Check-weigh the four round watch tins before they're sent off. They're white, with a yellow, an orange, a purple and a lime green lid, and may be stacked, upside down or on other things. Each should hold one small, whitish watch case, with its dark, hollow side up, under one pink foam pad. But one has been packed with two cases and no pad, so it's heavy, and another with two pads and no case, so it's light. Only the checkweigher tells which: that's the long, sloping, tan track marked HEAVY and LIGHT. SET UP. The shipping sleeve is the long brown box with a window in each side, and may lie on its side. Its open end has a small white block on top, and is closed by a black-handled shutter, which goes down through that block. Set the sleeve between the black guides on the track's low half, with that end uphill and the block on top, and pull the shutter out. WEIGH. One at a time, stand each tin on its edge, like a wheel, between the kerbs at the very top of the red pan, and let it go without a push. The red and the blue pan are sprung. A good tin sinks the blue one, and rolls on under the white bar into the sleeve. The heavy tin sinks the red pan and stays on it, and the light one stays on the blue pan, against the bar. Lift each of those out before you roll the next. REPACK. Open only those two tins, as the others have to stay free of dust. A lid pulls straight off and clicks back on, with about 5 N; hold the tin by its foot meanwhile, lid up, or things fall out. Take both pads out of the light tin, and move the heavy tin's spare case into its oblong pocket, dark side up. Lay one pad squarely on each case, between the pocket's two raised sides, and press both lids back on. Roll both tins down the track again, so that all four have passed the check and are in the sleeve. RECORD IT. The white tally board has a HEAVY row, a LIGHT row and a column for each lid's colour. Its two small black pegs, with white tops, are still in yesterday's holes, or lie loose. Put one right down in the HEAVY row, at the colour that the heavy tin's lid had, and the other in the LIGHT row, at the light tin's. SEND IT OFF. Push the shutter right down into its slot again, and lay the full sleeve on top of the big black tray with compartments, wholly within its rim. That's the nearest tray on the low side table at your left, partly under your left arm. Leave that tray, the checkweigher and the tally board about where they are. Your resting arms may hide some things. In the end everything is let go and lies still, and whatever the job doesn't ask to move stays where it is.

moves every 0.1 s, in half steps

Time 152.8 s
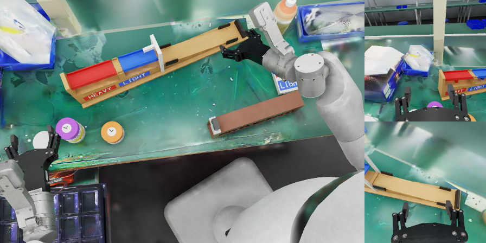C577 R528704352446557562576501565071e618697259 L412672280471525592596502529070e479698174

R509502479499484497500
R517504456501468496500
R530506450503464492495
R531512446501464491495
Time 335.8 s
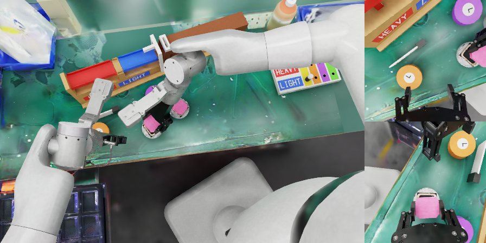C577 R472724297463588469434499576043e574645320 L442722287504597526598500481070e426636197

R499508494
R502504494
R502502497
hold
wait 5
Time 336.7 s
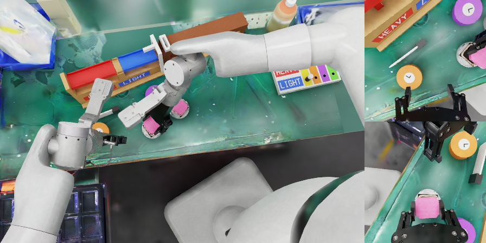C577 R472725296463588468435500576043e574647320 L442722287504597526598500481070e426636197

hold
R496506499501506498490
R493512500501514498490
R494510494498510499490
R500510493
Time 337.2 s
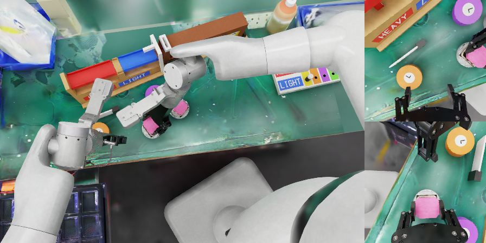C577 R471727296462588471439500580043e574649319 L442722287504597526598500481070e426636197

R499512497
R497516501
R498510499
R500510500
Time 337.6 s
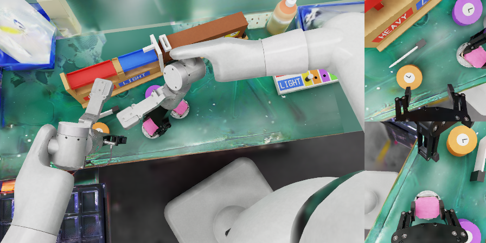C577 R471729295462588471440501580043e573650319 L442722287504597526598500481070e426636197

R500512500
R500510500
hold
hold
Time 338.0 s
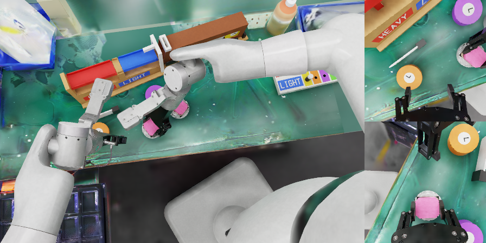C577 R471730295462588471440501580043e573650319 L442722287504597526598500481070e426636197

hold
R499500502500500500514
R500500500500500500512
R500500500500500500508
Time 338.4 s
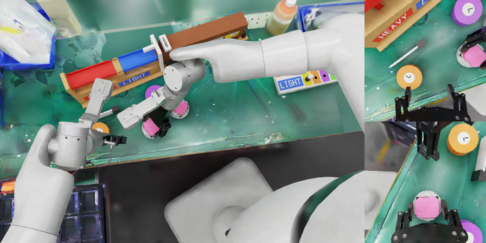C577 R471730296462588471440501580054e573650319 L442722287504597526598500481070e426636197

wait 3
R500492500
R500484500
R500468500
R501458503 Le498480506
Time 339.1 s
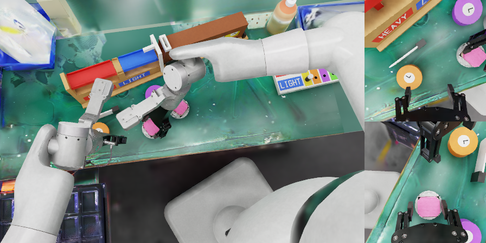C577 R471727295463588470439501579054e575649319 L442722287505597526598500482070e426635197

R510448521498508511500 L520502499e500480507
R518442538495516518500 L537502498
R521460538495514516500 L541504496
R526470536494512513517 L534512496
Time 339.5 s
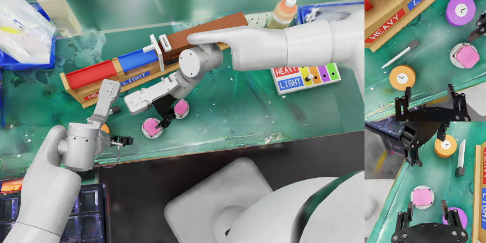C577 R474717300452583471446498584056e585648321 L447722287503597526598501482070e426634198

R533466545493514514517 L535520497
R533466552495516516511 L537522495e502492516
R535470552495516516500 L524514496e500482514
R537468553492516516500 L506504499
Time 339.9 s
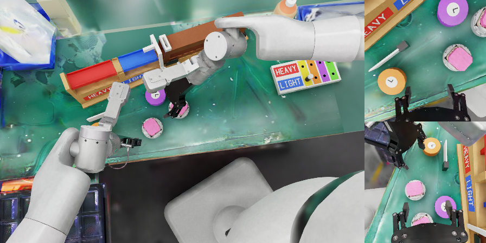C577 R480710309440575473454496589070e599648321 L451725286504597526598501482070e426633200

R537472553493514514500
R537472553495514516500
R539470554493516517500
R537474553494516513500e557508482 Le500482507
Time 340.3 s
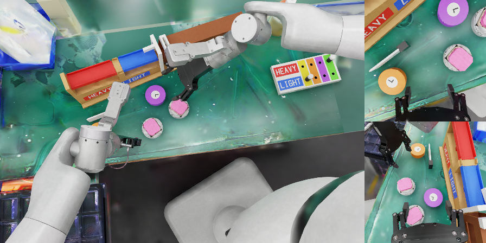C577 R486703320429566476464495593070e611648319 L452726286504597526598501482070e426632200

R537476553494516513500e554508480 Le500478507
R537474553493516517500
R537478553493514514500
R537478553493514514500
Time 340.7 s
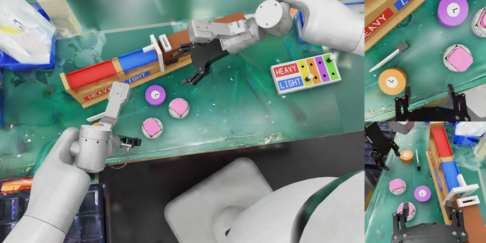C577 R493698329420557480473496596070e621648315 L451725286504597526598501482070e426630201

R537476553495516516500
R538480551494516513500
R524490533496508507500 Le500482507
R520490528498506506500 Le502480508
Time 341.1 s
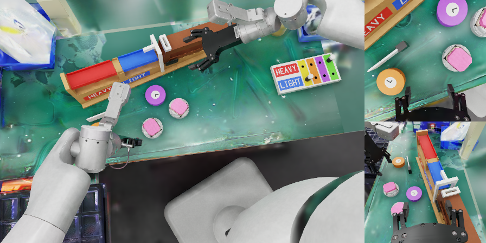C577 R498694337414549485481498598070e627648313 L452726286504597526598500482070e426629202

R519486526497508508500
R520490528498508506500
R515494524499506504500
R511492519498506503500
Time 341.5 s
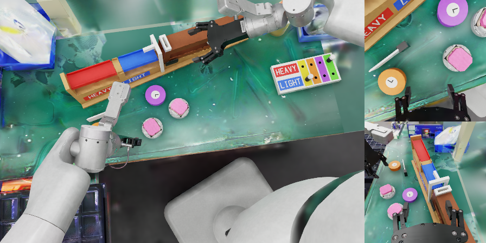C577 R501692341412545488485498599070e629647311 L452725286504597526598501482070e426628202

R511492517498504503500
R512494515498504503500
R510496514498504503500 Le501486506
R510494514499504504500 Le501484506
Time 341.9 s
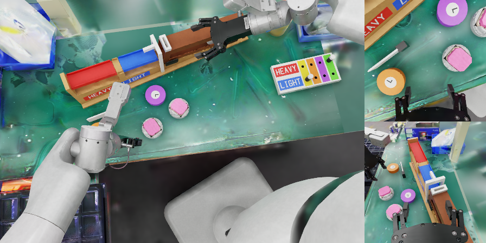C577 R502690343410543489487499599070e630647311 L452726286504597526598500482070e426627203

R508494513
R506498509
R504500505
R502498504
R502498504
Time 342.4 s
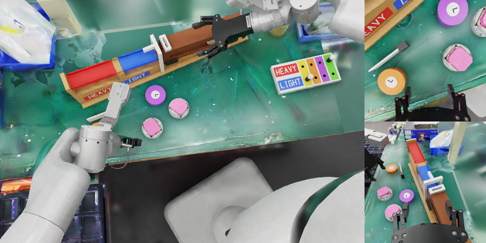C577 R503690345410542490488499599070e631647311 L452726286504597526598501482070e426626203

hold
hold
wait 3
L476494508
L452488514
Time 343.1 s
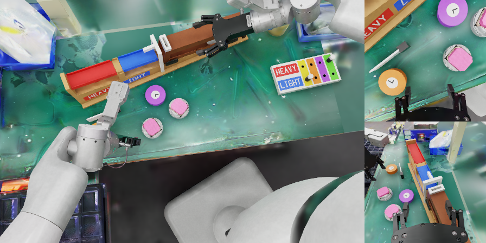C577 R503690345410542490488499599070e631647310 L450725287505597525598500481070e426626203

L435486519
L441490517
L451492516
L467496510
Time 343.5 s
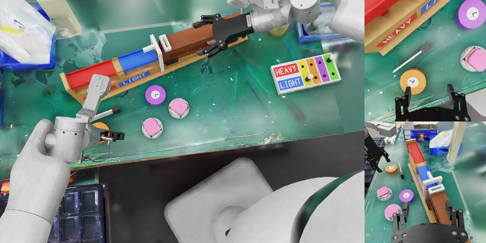C577 R503690345410542490488499599070e631647310 L440723290505597526598500481070e427624204

L474502507
L475508505
L477508506
L481508504
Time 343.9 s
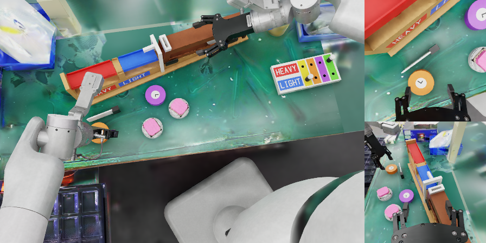C577 R503690345410542490488499599070e631647310 L436723292505596526598500481070e427624205

L484508502
L484510502
L486510503
L484508502
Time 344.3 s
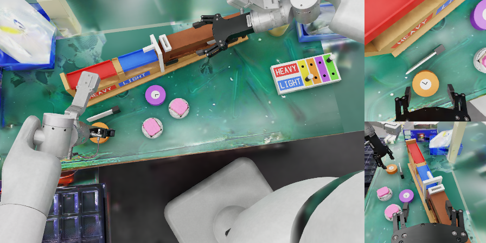C577 R503690345410542490489499599070e631647310 L433725293505596526598500481070e427624206

L488506500
L494504498
L498504499
hold
L498502499
L497502498
hold
L496516499
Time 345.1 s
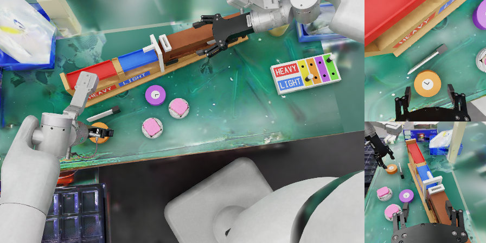C577 R503690345410542490489499599070e631647310 L432725293504596526598501481070e427625207

L494528498500498500500
L498534496
L499530497
L501526498
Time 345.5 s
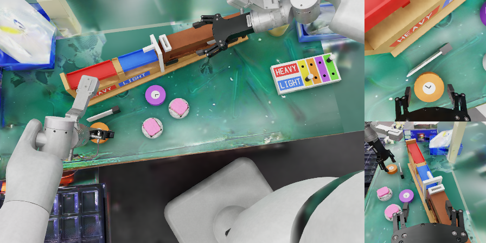C577 R503690345410542490489499599070e631647310 L432731293505596526598500482070e427627208

L500522500
L498518499
L498514499
L498514499
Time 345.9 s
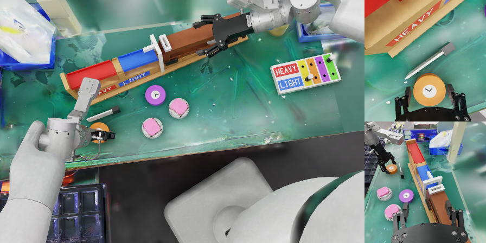C577 R503690345410542490489499599070e631647310 L432735293505596526598500482070e427629209

L500514500
L500514500
L500508500501500503480
L498502499501500503480
